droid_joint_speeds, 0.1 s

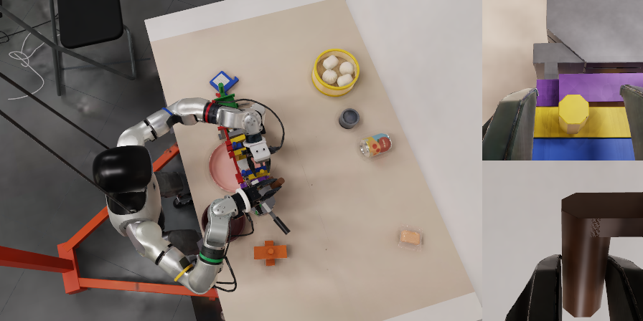R joints -82 -66 36 -19 -63 -32 55, 383 -87 310, 95 24 -18, -24 97 6, 17. L joints -91 39 -58 36 -43 27 -68, 367 -9 178, 3 -76 -65, -100 -5 1, 36. Camera 224 -340 1413, 7 29 -95, 97 -24 0

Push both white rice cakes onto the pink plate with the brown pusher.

[0.00, 0.00, 0.00, 0.00, 0.00, 0.00, 0.00, 1.00, 0.05, 0.02, 0.00, -0.07, -0.01, 0.02, 0.06, 0.55]
